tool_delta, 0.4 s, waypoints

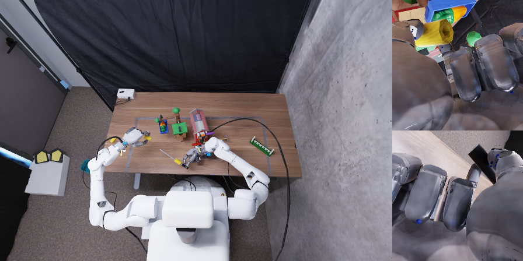R -97 1361 421, -39 40 -83, 27 -81 -52, 14, tips -53 -151 231, -51 -173 231, -28 -145 135, -6 -146 132, 13 -153 122. L -339 1211 567, 28 88 38, 30 -45 84, 20, tips -67 153 215, -69 184 218, -37 152 123, -16 154 122, 3 162 113. Camera 1455, -2 89 46, 100 2 0

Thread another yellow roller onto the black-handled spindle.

R501500501500500500486t500500500 L463487456501501529480t500500500i500500500r500500500
